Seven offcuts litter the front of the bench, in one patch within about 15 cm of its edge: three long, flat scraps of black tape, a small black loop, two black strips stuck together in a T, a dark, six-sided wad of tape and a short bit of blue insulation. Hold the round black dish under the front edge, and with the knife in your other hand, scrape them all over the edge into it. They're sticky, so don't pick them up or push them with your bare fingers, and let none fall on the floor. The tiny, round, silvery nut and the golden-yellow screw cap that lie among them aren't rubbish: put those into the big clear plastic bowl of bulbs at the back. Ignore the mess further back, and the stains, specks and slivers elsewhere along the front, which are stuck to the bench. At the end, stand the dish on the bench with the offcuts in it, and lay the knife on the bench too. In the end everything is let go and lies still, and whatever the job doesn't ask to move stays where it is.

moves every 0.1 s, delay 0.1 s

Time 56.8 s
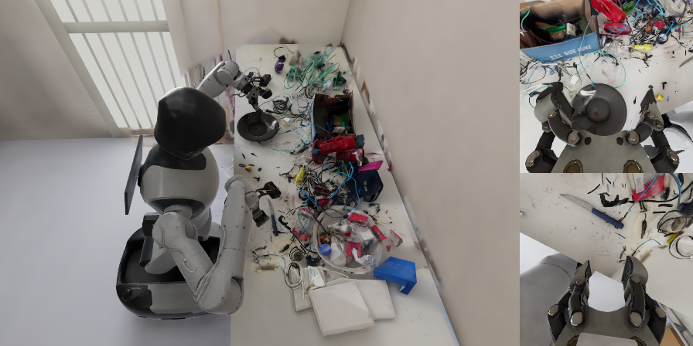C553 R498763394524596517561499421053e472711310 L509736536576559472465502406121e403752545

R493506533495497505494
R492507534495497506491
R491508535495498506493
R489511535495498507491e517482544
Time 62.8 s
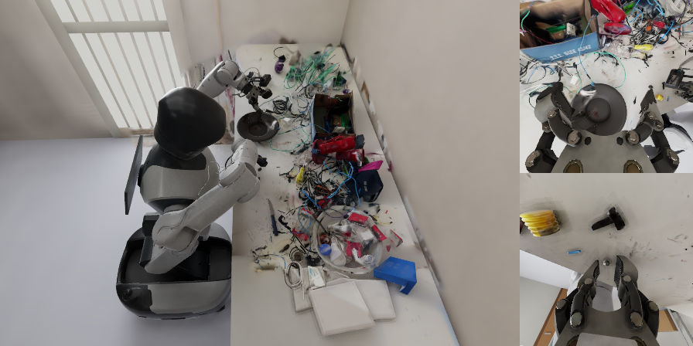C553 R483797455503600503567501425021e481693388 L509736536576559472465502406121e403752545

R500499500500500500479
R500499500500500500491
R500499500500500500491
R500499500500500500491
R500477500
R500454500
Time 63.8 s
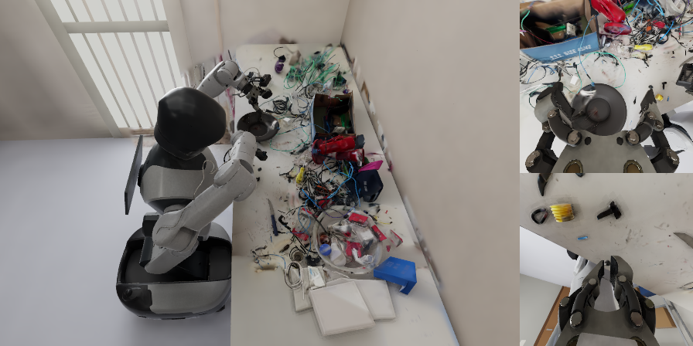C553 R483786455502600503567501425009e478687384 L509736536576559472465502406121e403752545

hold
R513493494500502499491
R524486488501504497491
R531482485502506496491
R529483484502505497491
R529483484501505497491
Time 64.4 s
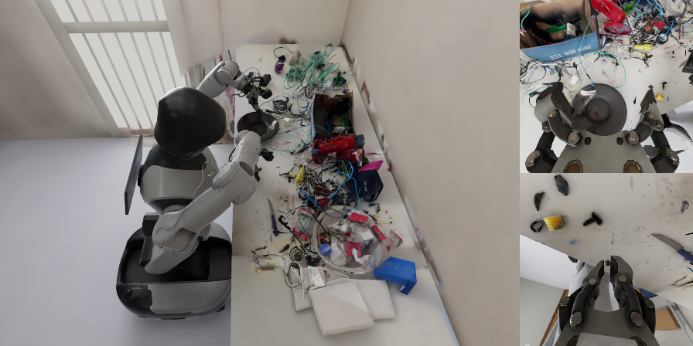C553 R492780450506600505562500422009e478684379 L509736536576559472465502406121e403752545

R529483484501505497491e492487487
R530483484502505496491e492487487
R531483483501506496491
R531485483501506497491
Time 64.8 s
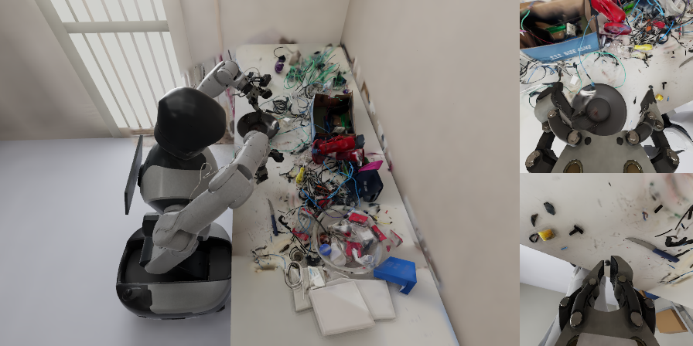C553 R503774443510599505556499417009e476680373 L509736536576559472465502406121e403752545

R532487484502505497491
R532490483502505496491
R532491482502505496491
R532494482502505497491
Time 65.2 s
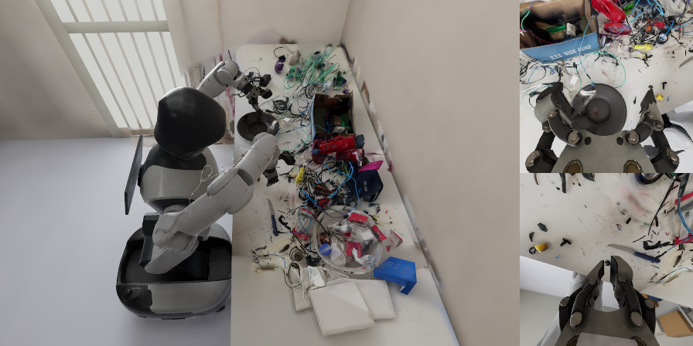C553 R516770437515599507551498414009e476679368 L509736536576559472465502406121e403752545

R533496482501506497491
R532499482501505497491
R531502482501504498491
R531503482502505498491
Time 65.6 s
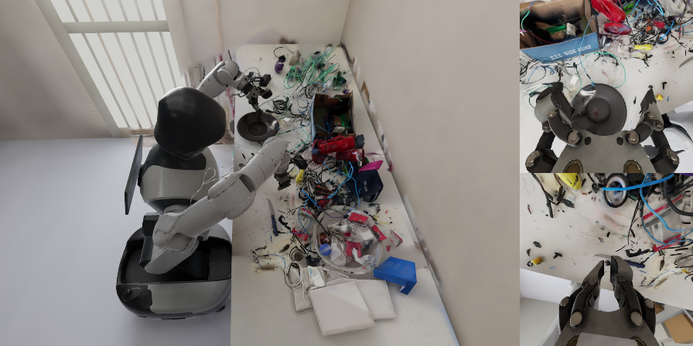C553 R529768430521598507545497411009e477679365 L509736536576559472465502406121e403752545

R531503482502505498491
R531503481501505498491
R531504481501505498491
R530504482502505498491
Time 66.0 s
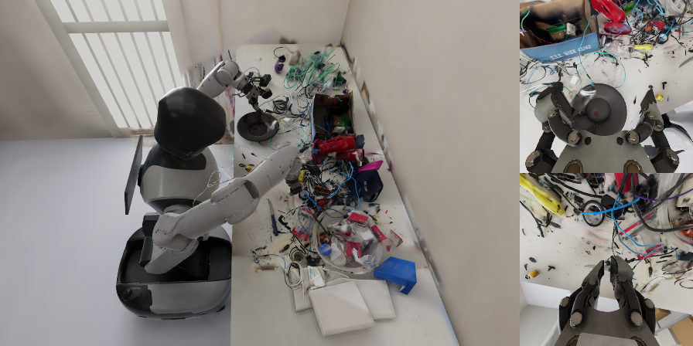C553 R541768423525597508539497408009e479682362 L509736536576559472465502406121e403752545

R531504482502505498491
R532504481501505498491
R531504481501505498491
R530505481501505498491
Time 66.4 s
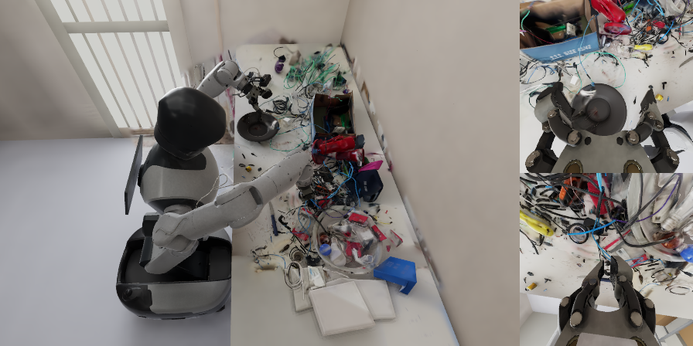C553 R554768415529595508533498406009e482685360 L509736536576559472465502406121e403752545

R530505481501505498491
R530505481501505498491
R531504481502504498491
R531506481502504498491
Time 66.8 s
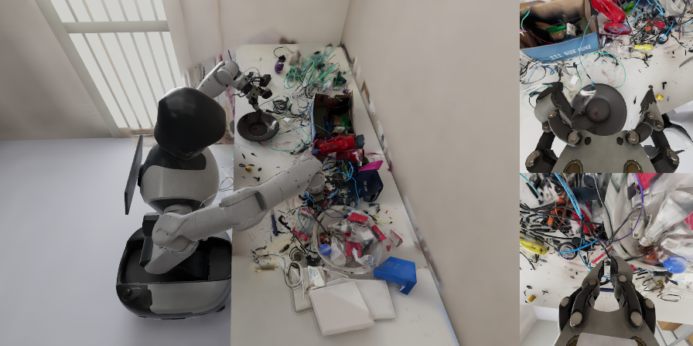C553 R566768408534594508527498404009e485690360 L509736536576559472465502406121e403752545

R530508481501505498491
R526517484501504499491
R523525487501503499491e514526500
R515531492
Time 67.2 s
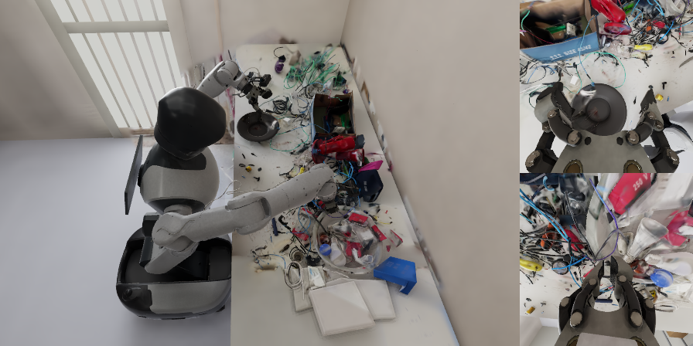C553 R578774401537593507521499402009e489697360 L509736536576559472465502406121e403752545

R507530498
R503526500
R501516500
R500514500
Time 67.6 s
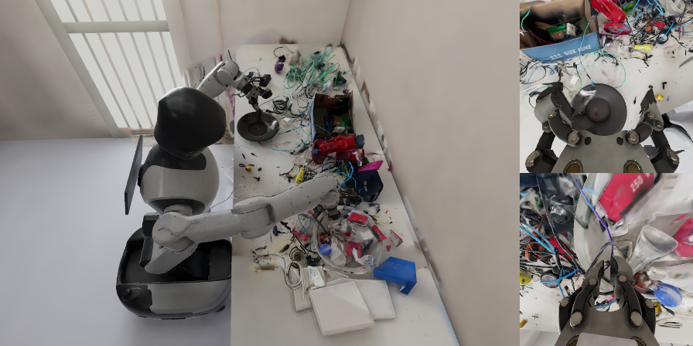C553 R580782401537593508521500402009e492702360 L509736536576559472465502406121e403752545

R501514500
R500515500
R500513500
R501511500
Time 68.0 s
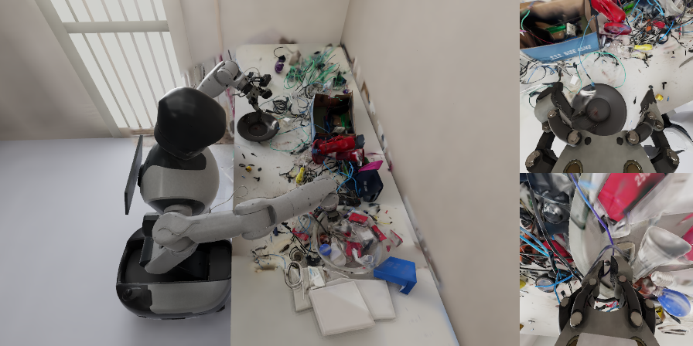C553 R580785401537593508521500402009e493704360 L509736536576559472465502406121e403752545

R500510500
R500509499
R500509499
R500510500
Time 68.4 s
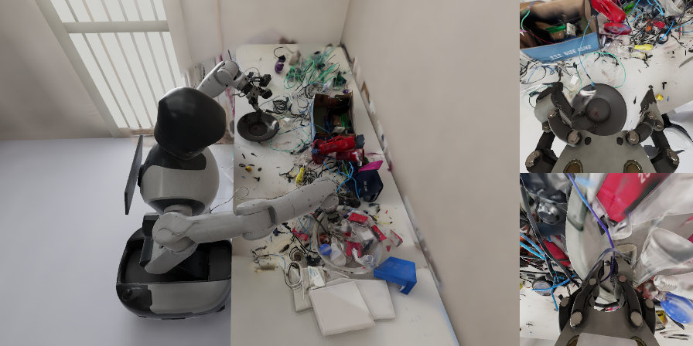C553 R581788401537593508521500402009e493705360 L509736536576559472465502406121e403752545

R500508500
R499505500
R500503499
R500503499
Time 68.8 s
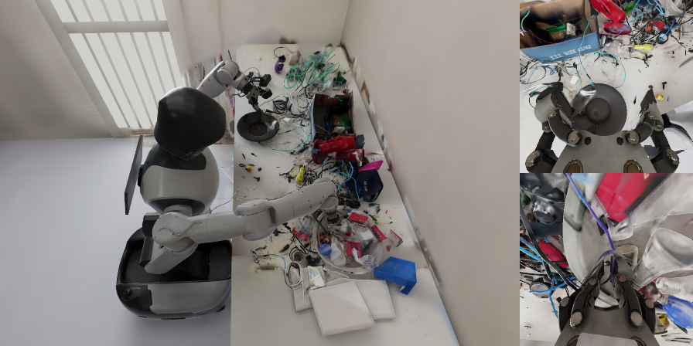C553 R581789401537593508521500402009e493706360 L509736536576559472465502406121e403752545

R499503500
R499504500
R499503500
R499502500
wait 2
R500501500500501500514
R500501500500501500512
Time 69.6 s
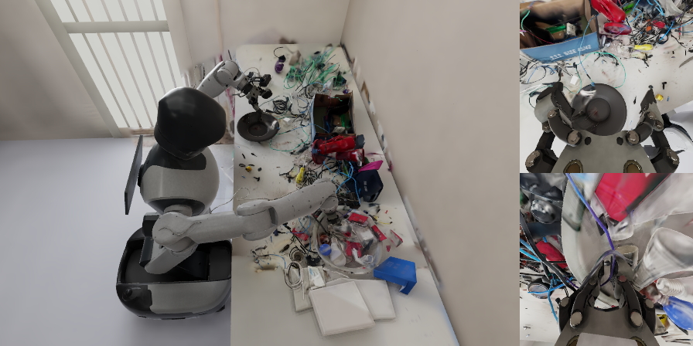C553 R581789401537593507520500402015e493706360 L509736536576559472465502406121e403752545

R500500500500500500509
hold
hold
hold
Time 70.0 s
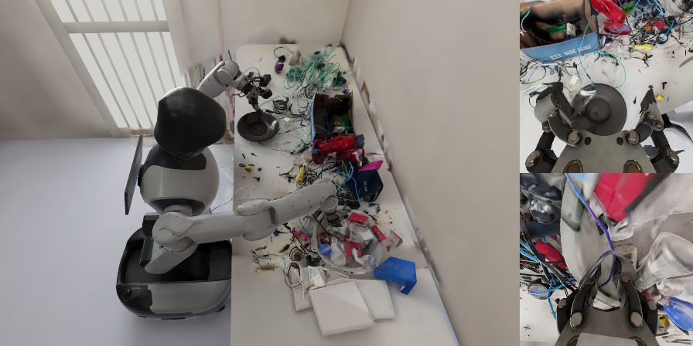C553 R581789401537593507521500402020e493706360 L509736536576559472465502406121e403752545

hold
R496476500
R492453500
R490439504500497498500
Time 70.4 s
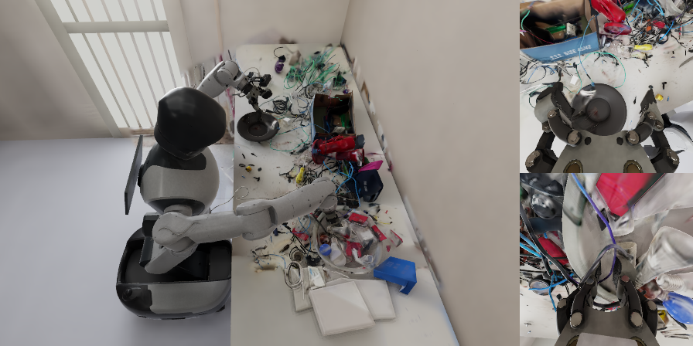C553 R578783401535593507521499402020e491702360 L509736536576559472465502406121e403752545

R485441509500493498500
R479464516499486499500
R477482520499482499500
R474495522498481501500
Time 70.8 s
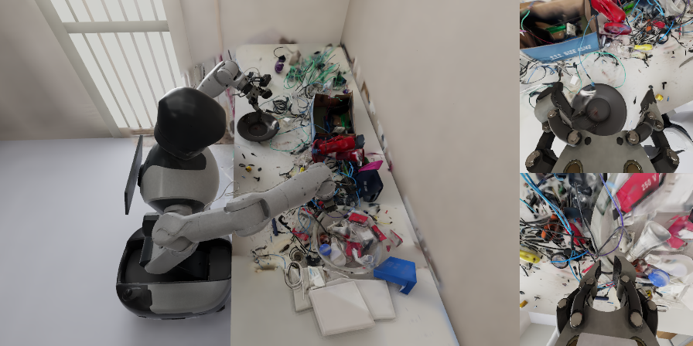C553 R570769406534593512538498407020e487692357 L509736536576559472465502406121e403752545

R475496523498481500500
R475497523498481500500e496494495
R474497523499481500500e497496495
R474497523500481501505
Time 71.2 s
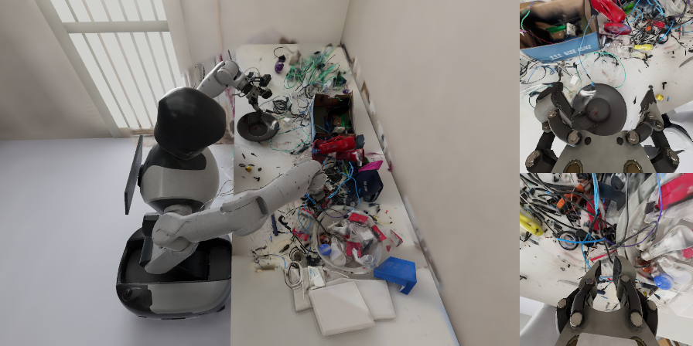C553 R560769416529594518562496421020e485689357 L509736536576559472465502406121e403752545

R475497522499480500505
R475497523498480499500
R474497524498481500500
R474497524498481500500
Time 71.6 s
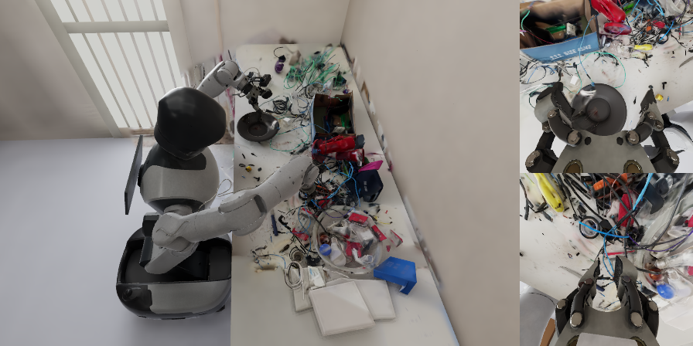C553 R550770425522595523581495442025e484687357 L509736536576559472465502406121e403752545

R475497523498480500500
R474498523499480500500
R474498523499481500500
R474498523498481500500
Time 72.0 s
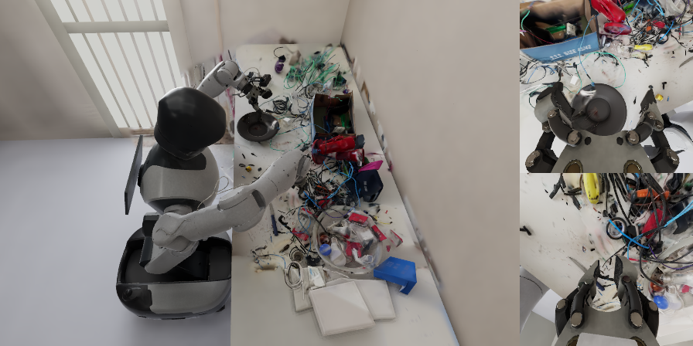C553 R539770434514595526594495467025e483687360 L509736536576559472465502406121e403752545

R474498524498480500500
R474498523498480500505e502503509
R474499523498480500505e502504509
R473501524499480501505
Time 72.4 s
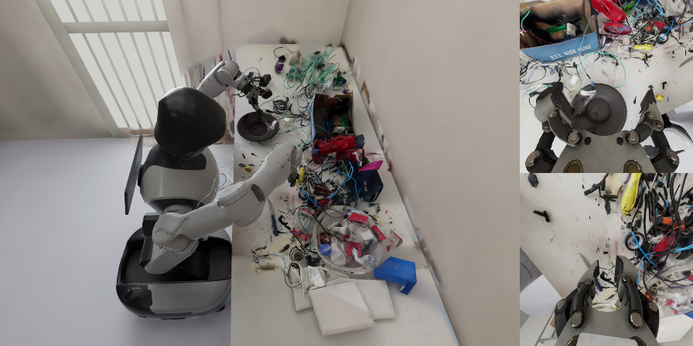C553 R529770444506596526600495496029e483687364 L509736536576559472465502406121e403752545

R473502523499481501500
R474501523499481500500
R474501524498481500500
R473502525498481501500
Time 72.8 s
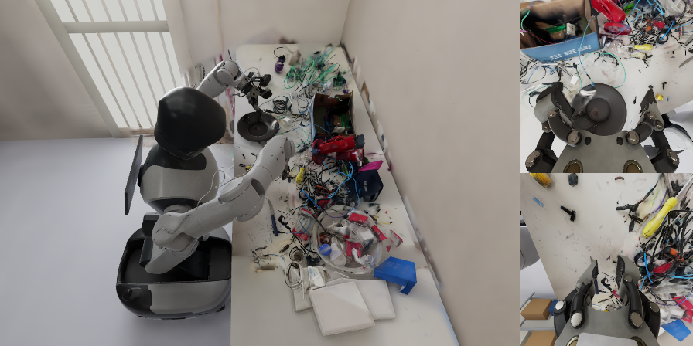C553 R518770453498597524597496524031e483688370 L509736536576559472465502406121e403752545

R473504525499482501500
R473507524499484500500
R473508524499485500500
R473510524499486501500e505517517
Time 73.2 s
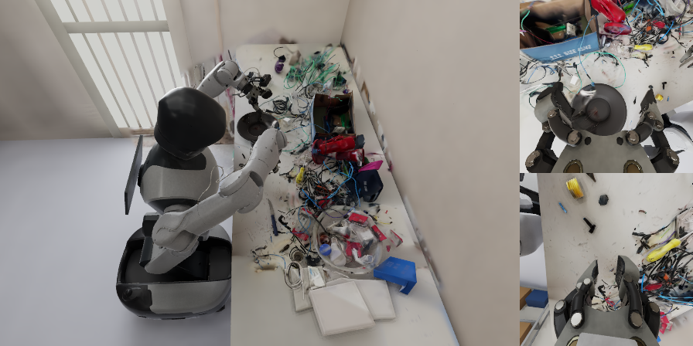C553 R506774463492598520587497548031e484692379 L509736536576559472465502406121e403752545

R474511524499487501500e507521517
R472513524500488502500
R472514523500489501500
R483508514500494500500
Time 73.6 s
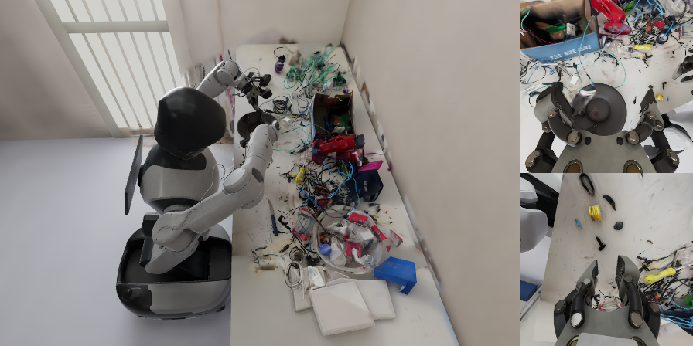C553 R497778471488598518580498561031e485697385 L509736536576559472465502406121e403752545

R486507512500494500500e504516509
R486507514500494500500e505520510
R481509516500494502500
R489505509500496501500
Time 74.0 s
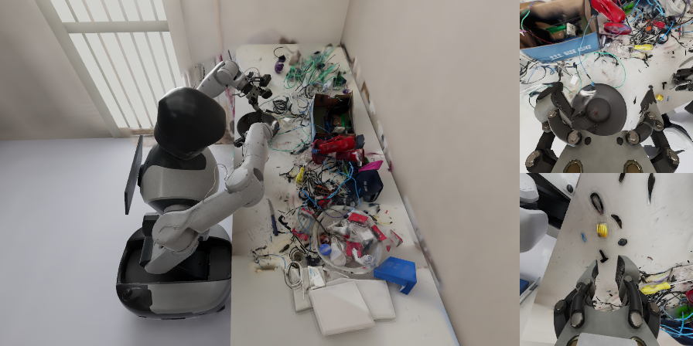C553 R491781476487598516574499567031e485702389 L509736536576559472465502406121e403752545

R493504507500497501500
R493503507500497500500e503515505
R491504508500497500500e504516505
R490503508
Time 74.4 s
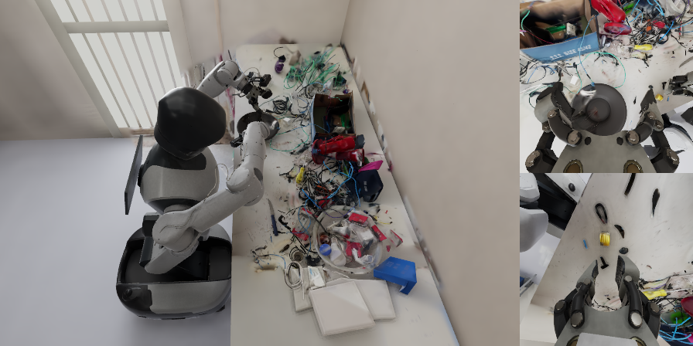C553 R488783478486598515571500570031e485705392 L509736536576559472465502406121e403752545

R494502506500498501500
R497502504
R497502504500498500500
R496502504
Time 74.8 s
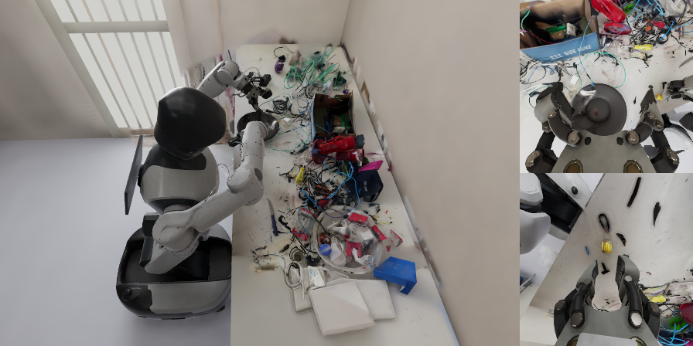C553 R486784480485598514569500572031e485708394 L509736536576559472465502406121e403752545

R496502505e501509503
R497501503500499500500e502509501
R498500502
R500499502
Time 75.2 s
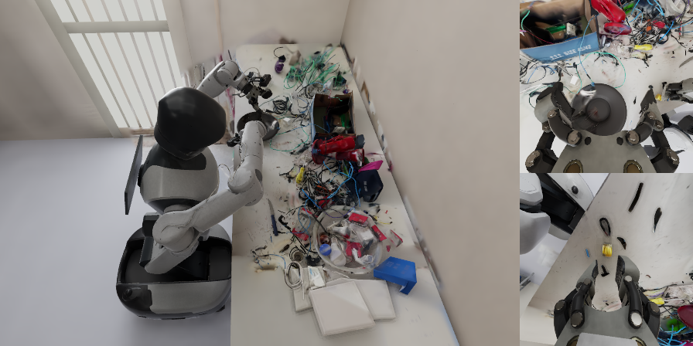C553 R485785481485598514569500573031e485710394 L509736536576559472465502406121e403752545

hold
hold
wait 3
R499509501
R498518501
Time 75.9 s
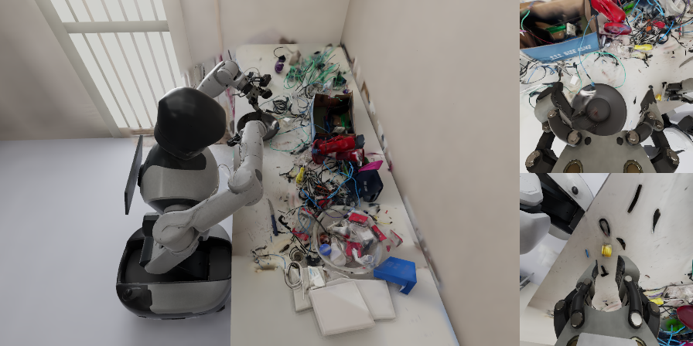C553 R485786482485598514568500573031e486711395 L509736536576559472465502406121e403752545

R498521500
R498519500
R498516500
R499514499e504516498
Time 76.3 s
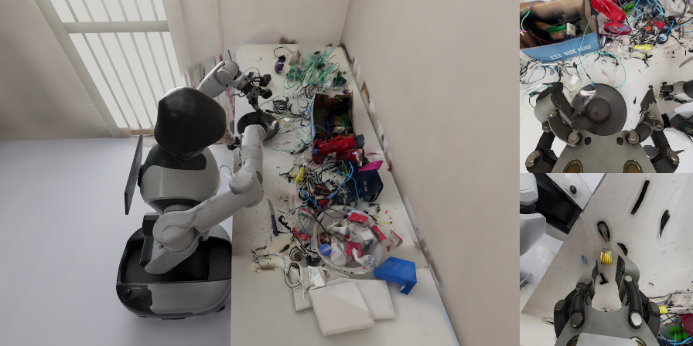C553 R484793482485598514568500573031e486715395 L509736536576559472465502406121e403752545

R500508499e504513498
R498503500
hold
hold
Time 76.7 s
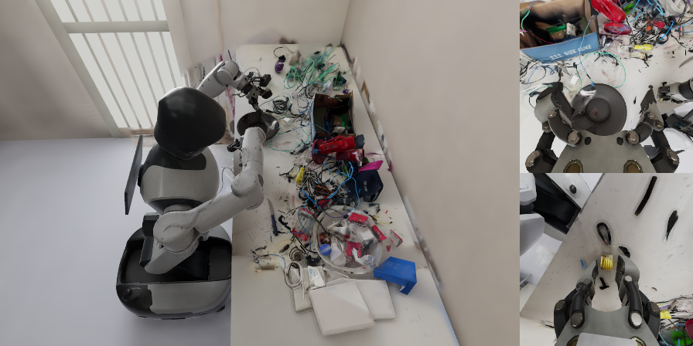C553 R484795482485598514568500573031e487718395 L509736536576559472465502406121e403752545

hold
R500500500501500500469
R500500500500500500469
R499500500500500500481
R500500501500500500482
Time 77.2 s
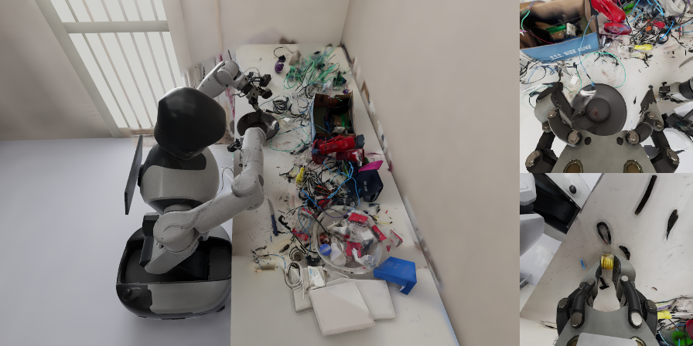C553 R484795482485598514569500573018e487717395 L509736536576559472465502406121e403752545

R500500500500500500482
hold
R500478500
R499455500
R503464502
R505486501
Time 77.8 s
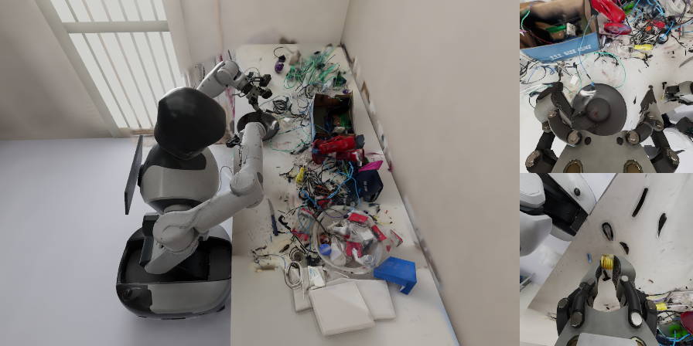C553 R483784482484598514568501573018e486713395 L509736536576559472465502406121e403752545

R504498499
R503498499
R503498499
R503498499
R502499500
hold
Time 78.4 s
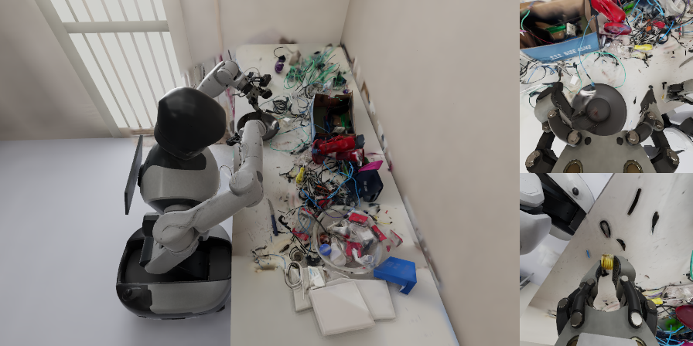C553 R484784482485598514568500573018e486712394 L509736536576559472465502406121e403752545

hold
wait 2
R510494492501508500490
R521489483502516500490
R528485478502519499490
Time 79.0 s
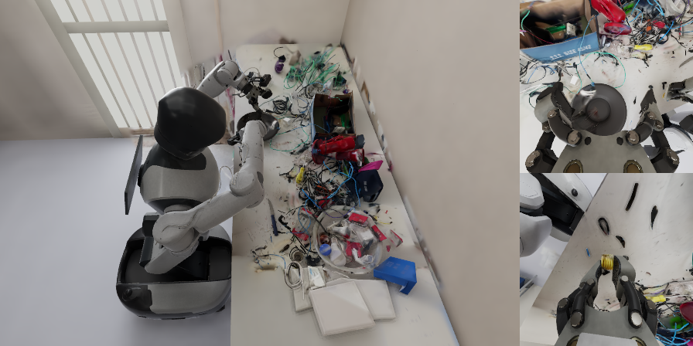C553 R488782479487598517576499565018e487710391 L509736536576559472465502406121e403752545

R527485479502519499490e505481473
R526485479502519499490e503480474
R529485478501519498490
R528485478502519499490
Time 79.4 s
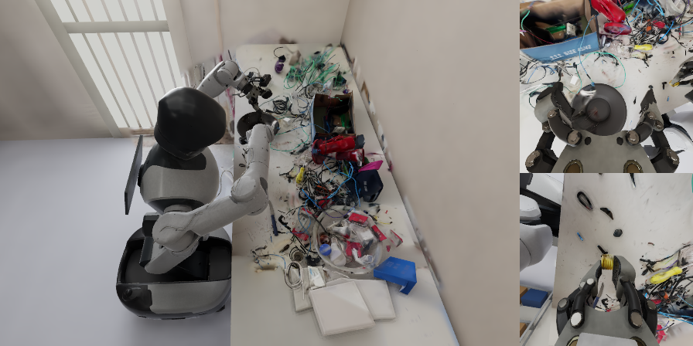C553 R499776470493597522591497541018e490704380 L509736536576559472465502406121e403752545

R527486478502519499490
R527487477502519499490
R527488478502519499490e497484479
R528491477502519500490e496485480
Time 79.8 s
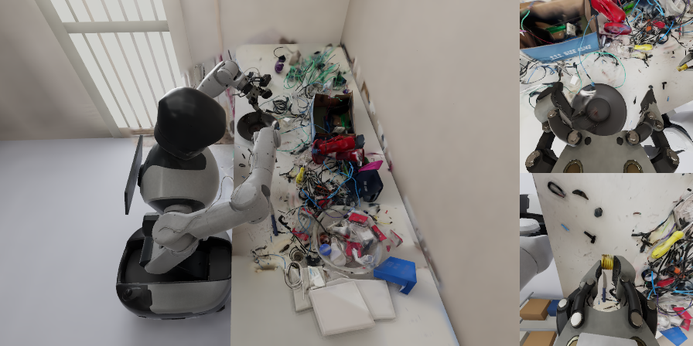C553 R511770461501596526599496511018e490700370 L509736536576559472465502406121e403752545

R530492476501518499490
R529496476501518499490
R528498476501518499490
R528500476502517499490
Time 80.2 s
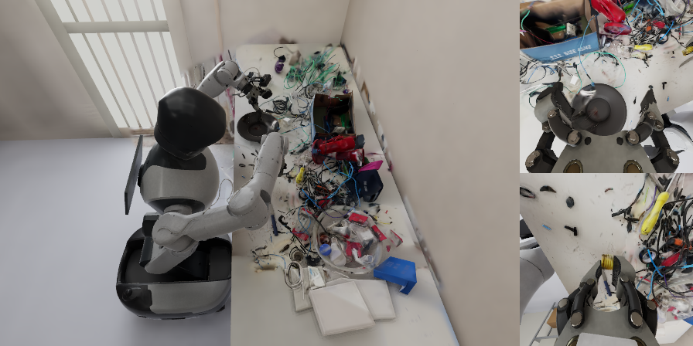C553 R521768452508596526599495488018e489697363 L509736536576559472465502406121e403752545

R528501476502517499490
R528501476502517500490
R528501476502517500490
R529501476502517499490
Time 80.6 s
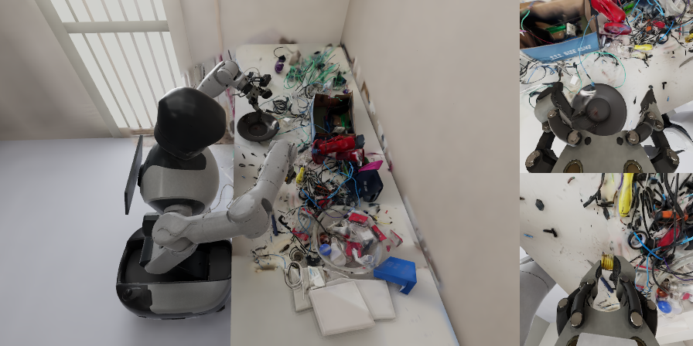C553 R532768442515595526593494465018e489697357 L509736536576559472465502406121e403752545

R529502476502517499490
R528502476502518500490
R528502476502518500490
R528503476502517500490
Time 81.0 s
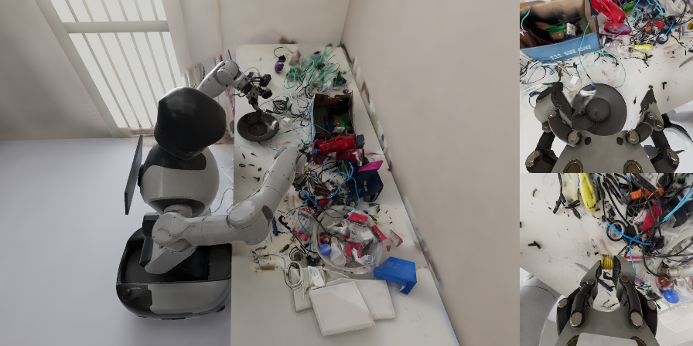C553 R545768431524594523580494441018e490698353 L509736536576559472465502406121e403752545

R528505476501517500490
R528505476501517500490
R527505477502517500490
R528505476502518500490
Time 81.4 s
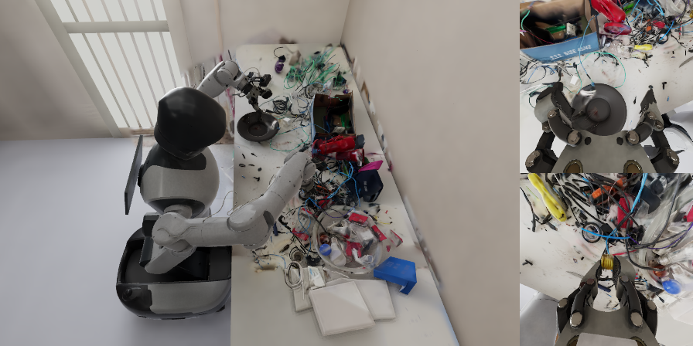C553 R555768423529594519566495425018e490699351 L509736536576559472465502406121e403752545

R528506476502517500490
R528505476502517500490
R527505475502518500490
R527506476501517500490
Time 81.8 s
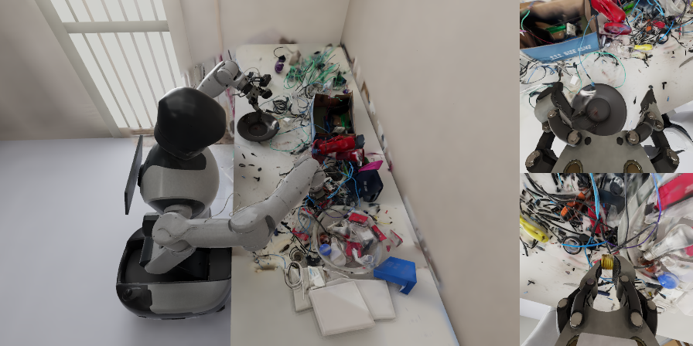C553 R568768412535593513542497410018e491702351 L509736536576559472465502406121e403752545

R527507476501517500490
R525513479501516501490
R523519481501514501490
R515528488501509501490
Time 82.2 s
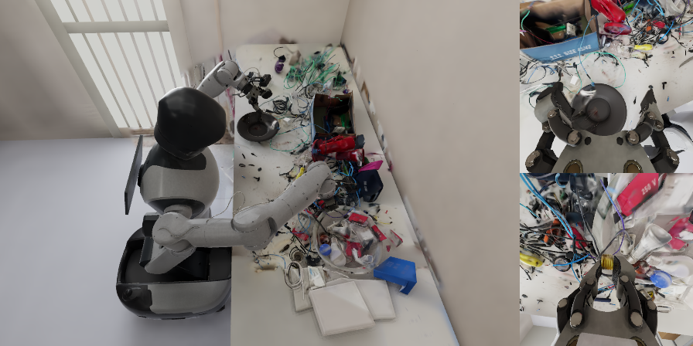C553 R577770404537593508524499403018e492705352 L509736536576559472465502406121e403752545

R508530494501504501490
R503528497
R501518498500501500490
R500515499
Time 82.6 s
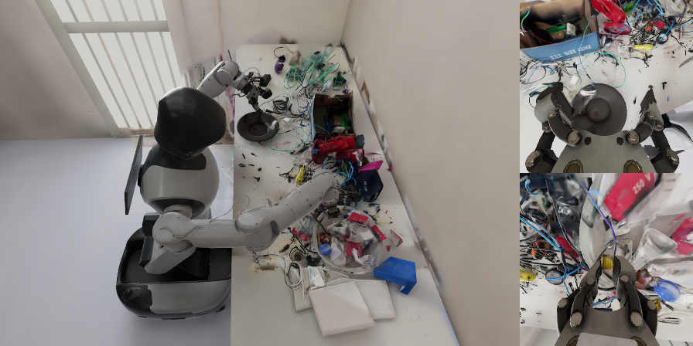C553 R579779402538592508521500402018e494710353 L509736536576559472465502406121e403752545

R500516499
R500517499
R500514499
R500512499
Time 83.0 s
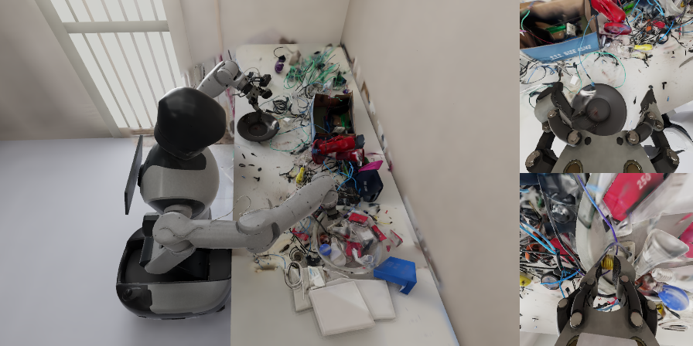C553 R580783402538592508520500402018e495712353 L509736536576559472465502406121e403752545

R500511499
R500511499
R500511499
R500511500
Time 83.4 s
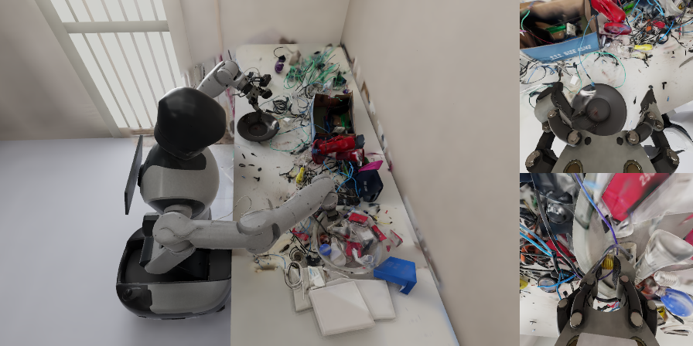C553 R580785402538592508520500402018e495713353 L509736536576559472465502406121e403752545

R500509500
R500506500
R500505499
R499505499
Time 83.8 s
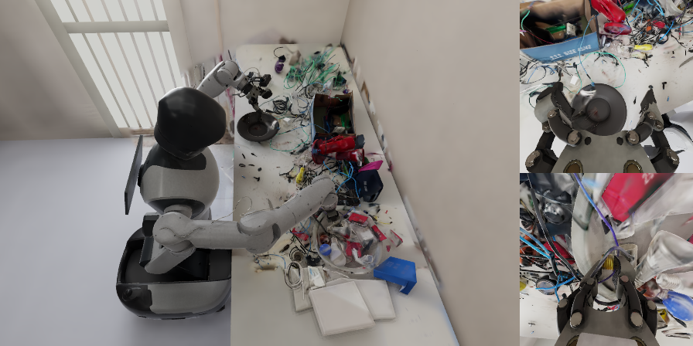C553 R580786402538592508520500402018e495714354 L509736536576559472465502406121e403752545

R499505499
R499505499
R499504499
R499502500
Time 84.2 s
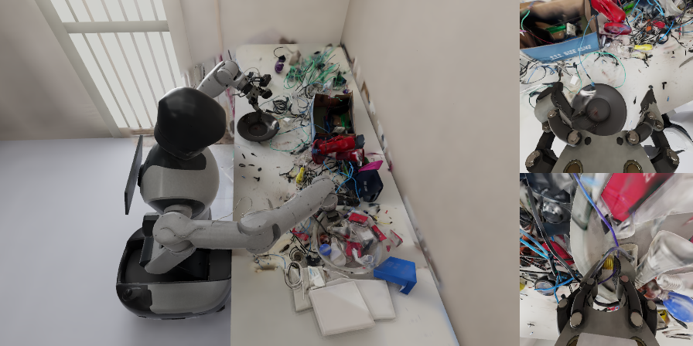C553 R580787402537592507520500402018e495714354 L509736536576559472465502406121e403752545

hold
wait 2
R500501499499500501514 L492505505493496501492
R500500500499500501509 L484511509486492503492
R497485501500500500506 L483512510486492503486
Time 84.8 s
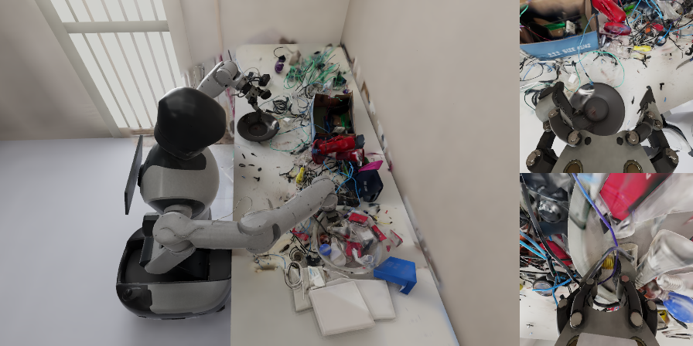C553 R580787402537593507520499402027e495713354 L506739538576558471470492405115e400754544

R494470501 L486509508488493502490e480503491
R496458500 L487508508489493502494e478499492
R499468501 L490507507493495502500
R493471501501496499500 L490507506492495502491
